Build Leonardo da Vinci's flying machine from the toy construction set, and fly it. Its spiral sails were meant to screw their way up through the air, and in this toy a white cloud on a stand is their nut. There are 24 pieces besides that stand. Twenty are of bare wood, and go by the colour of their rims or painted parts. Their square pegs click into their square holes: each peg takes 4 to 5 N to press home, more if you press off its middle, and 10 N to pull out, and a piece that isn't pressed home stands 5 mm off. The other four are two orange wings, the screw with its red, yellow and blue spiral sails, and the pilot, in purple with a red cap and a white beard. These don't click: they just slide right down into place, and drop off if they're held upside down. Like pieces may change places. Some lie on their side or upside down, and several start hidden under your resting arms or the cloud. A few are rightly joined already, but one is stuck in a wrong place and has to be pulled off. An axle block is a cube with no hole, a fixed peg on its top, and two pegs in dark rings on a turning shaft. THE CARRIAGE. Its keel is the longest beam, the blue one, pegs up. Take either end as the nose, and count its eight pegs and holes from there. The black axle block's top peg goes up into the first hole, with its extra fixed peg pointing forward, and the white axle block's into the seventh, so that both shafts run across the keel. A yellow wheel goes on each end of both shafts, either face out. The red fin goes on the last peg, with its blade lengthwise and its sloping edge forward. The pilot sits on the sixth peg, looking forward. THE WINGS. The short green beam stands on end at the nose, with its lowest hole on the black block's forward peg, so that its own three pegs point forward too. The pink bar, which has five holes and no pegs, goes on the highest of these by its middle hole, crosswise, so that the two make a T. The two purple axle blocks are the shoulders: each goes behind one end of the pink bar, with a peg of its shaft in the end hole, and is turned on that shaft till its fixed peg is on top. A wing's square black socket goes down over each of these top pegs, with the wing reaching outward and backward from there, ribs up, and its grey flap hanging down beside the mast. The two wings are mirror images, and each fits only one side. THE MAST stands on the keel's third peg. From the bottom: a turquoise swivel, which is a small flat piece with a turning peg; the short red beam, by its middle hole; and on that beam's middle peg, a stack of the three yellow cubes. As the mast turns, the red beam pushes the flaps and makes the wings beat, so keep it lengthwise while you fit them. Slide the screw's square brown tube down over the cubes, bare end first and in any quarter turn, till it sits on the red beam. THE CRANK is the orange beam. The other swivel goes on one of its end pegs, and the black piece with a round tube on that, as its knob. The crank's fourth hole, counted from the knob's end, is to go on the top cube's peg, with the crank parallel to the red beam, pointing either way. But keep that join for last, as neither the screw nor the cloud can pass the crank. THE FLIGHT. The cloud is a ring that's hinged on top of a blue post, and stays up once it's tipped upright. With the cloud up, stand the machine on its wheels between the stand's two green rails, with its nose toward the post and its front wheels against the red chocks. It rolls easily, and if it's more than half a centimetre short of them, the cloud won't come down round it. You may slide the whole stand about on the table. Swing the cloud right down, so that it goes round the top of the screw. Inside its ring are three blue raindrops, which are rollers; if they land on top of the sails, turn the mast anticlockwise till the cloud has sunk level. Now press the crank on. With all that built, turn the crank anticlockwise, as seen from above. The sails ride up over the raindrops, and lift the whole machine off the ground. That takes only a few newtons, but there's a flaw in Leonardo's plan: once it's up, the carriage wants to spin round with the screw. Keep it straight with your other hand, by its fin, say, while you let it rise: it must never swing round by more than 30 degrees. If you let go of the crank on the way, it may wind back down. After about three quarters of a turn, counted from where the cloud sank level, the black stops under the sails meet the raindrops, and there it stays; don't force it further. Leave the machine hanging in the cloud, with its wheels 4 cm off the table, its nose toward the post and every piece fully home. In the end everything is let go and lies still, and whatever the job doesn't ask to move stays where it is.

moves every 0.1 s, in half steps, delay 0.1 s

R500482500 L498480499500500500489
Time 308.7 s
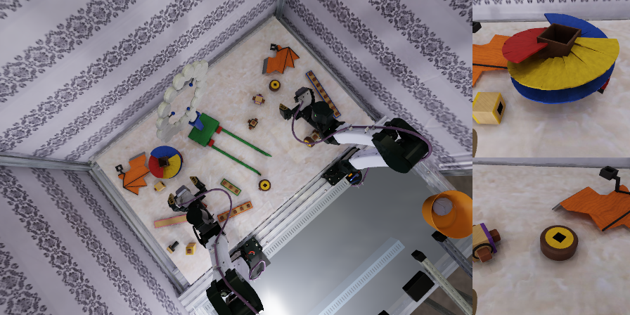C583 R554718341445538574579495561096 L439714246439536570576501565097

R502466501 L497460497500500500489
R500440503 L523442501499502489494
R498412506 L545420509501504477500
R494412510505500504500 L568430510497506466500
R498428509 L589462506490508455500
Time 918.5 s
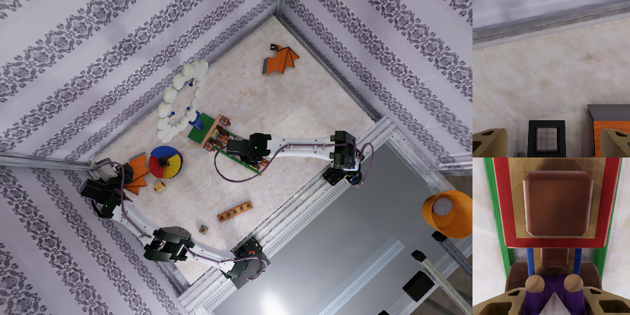C583 R514722277498600500551501586029 L369724266470570564590498544058

L495502503
L496504502
R503504500 L496504502
L496504502
L496504502
L496504502
L496504502
L496504502
L496504502
L496504502
L496504502
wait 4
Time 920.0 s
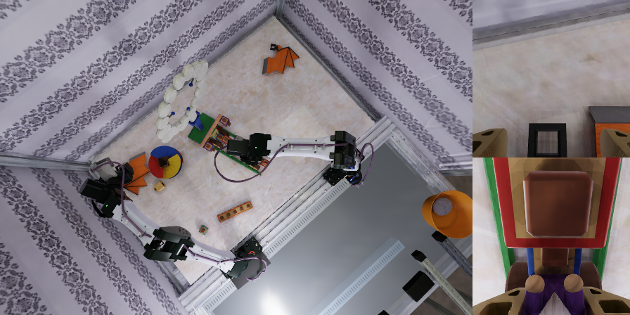C583 R514722277498600500551501586029 L369724266469570565590498544058

hold
R503504500500502500530 L500500500500500500460
R503504500500502500530 L500502500500500500460
R503502500500502500525 L500500500500500500461
R506500500 L500502500500500500477
R508500499 L500502500500500500478
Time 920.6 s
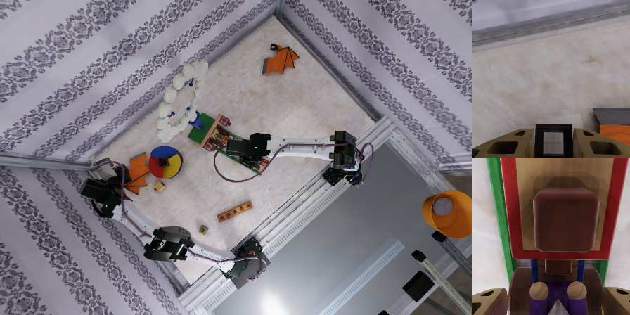C583 R512722277496600500551502586058 L368724266469570564590499545023

R511500499 L501502498500500500478
R511480499 L501482498
R513462497 L500464497
R513422497 L519434477498502499490
R514386499 L542418457495504496490
R527380536506514500500 L573404438492506494490
R548394574511526499500 L589364434496510499490
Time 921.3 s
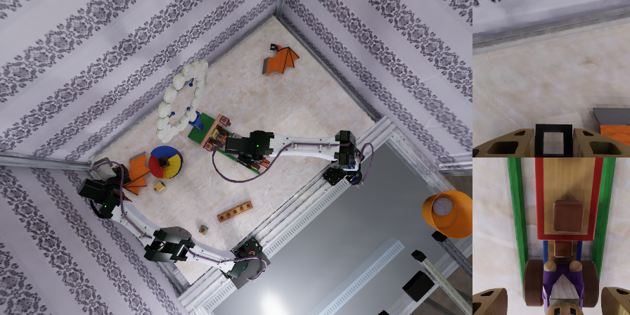C583 R509712277491600501551504586058 L370722265470571563589498545023

R558436567509524492500 L562364451500510506490
R556440573513526497500 L554372457502510510490
R543438567515524504500 L557402457500510503490
R540434573516526509500 L575426448495512496490
R535444555513522506500 L561438455497510495490
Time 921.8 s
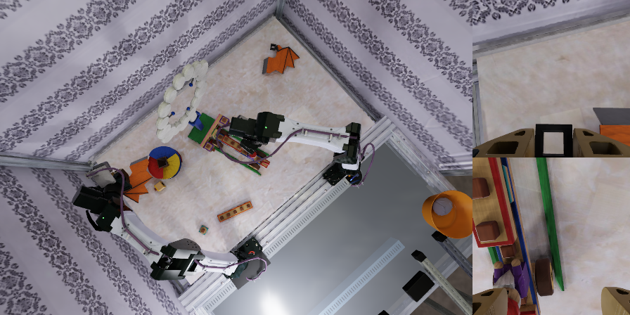C583 R514704291491599507562500578058 L380704259470571563591500542023

R537454565516524506500 L569426458498512499490
R536460569518526507500 L576418462500514500490
R535460579519530508500 L590414461500516497490
R530462564516524509500 L575422469501514498490
R524466567518524510500 L581424472501516498490
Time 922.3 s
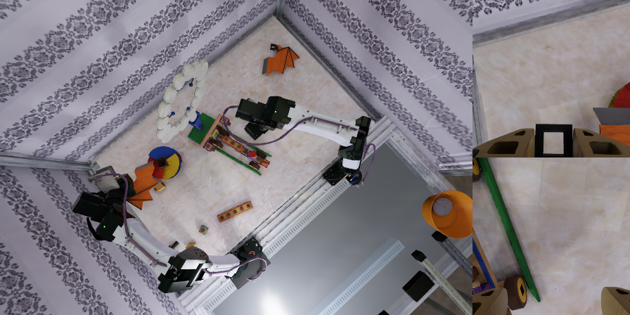C583 R519700307491598516574496567058 L389693254472573563592501539023

R523470572519526511500 L590430471501518496490
R526470584521530512500 L602430466500520494490
R523468569518526510500 L588438472501518496490
R522468570519524511500 L594434475501518496490
R520470572521524512500 L602438478501520496490
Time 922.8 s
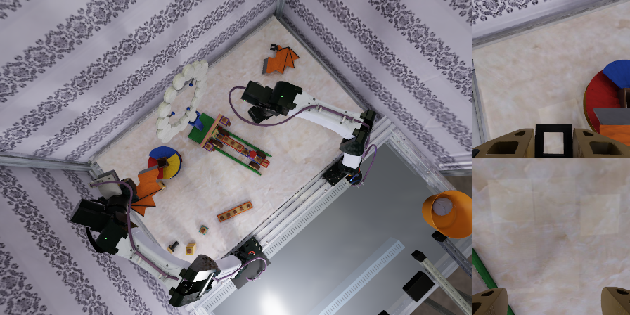C583 R523700321491597524583494556058 L398684251474573563594502535023

R521474583524528512500 L615438479500522494490
R522472568521524510500 L598446480500520494490
R520474572521526510500 L600444480501522496490
R519478574522526511500 L606446479500522494490
R520484588522530511500 L618442481500526494490
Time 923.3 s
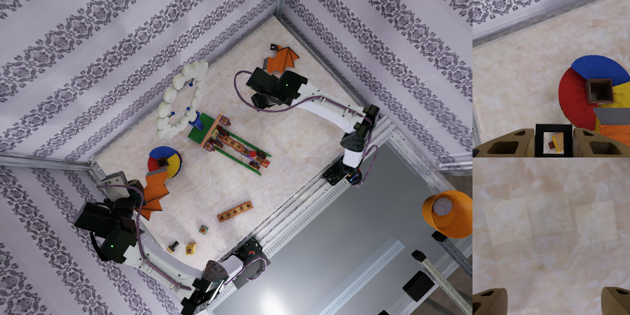C583 R525700334490594533589494544058 L409677249479574564596502529023

R519486571519524508500 L604450482501522496490
R518492572520526507500 L606452482502524494490
R514502574520526507500 L611456483501526493490
R516510587522528505500 L622456485499528492490
R515514573516524503500 L607462485501524493490
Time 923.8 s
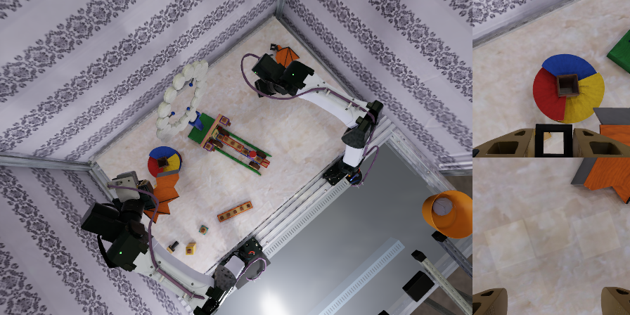C583 R529698348490589544595495531058 L423670250486575565598502519023

R517522577517524501500 L608460486501526496490
R513520578519524503500 L611462489501530496490
R512518591522528505500 L623462494501534496490
R512514573517524504500 L604468491502528494490
R511514577519524503500 L603468492502530494490
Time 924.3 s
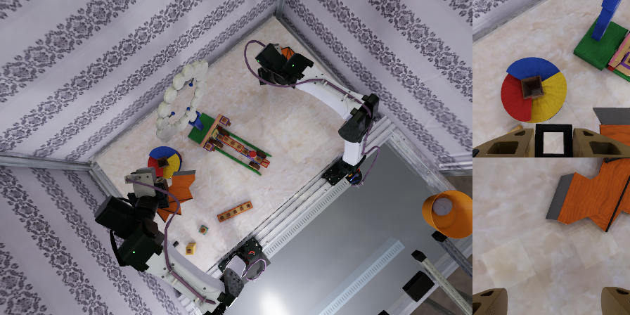C583 R532703361495586551598494519058 L435667253495576565600501507023

R509506583522524505500 L606472495502532494490
R508506596525528508500 L620474504501538496490
R508502577522524508500 L602470497504532495490
R510506579523524506500 L595476499505532497490
R507508582525524508500 L593482505507532498490
